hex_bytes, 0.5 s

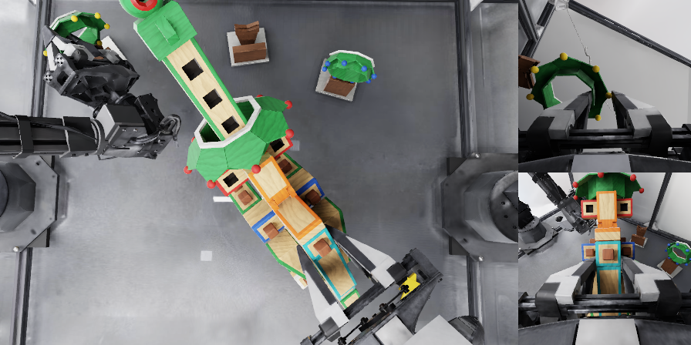R 68 406 -42, -58 35 74, 79 1 62, 31. L -298 528 254, -69 -5 72, -25 -91 -31, 26. Camera 712, 1 100 9, 100 -1 0

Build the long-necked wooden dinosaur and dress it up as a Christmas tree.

800800800800800800FFF83F7677F5800800800FFF
